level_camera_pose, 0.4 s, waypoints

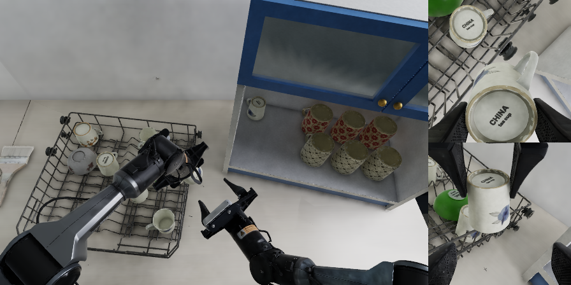R 33 678 256, -49 31 82, 74 -35 57, 81. L -44 673 320, 16 94 30, 74 -31 59, 54. Camera 871, 4 85 52, 100 -4 0
R508670314451531582574465557081 L489668330516594530574469559054

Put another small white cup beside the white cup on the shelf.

R508670314451531582574465557082 L495666328519593531574466558041
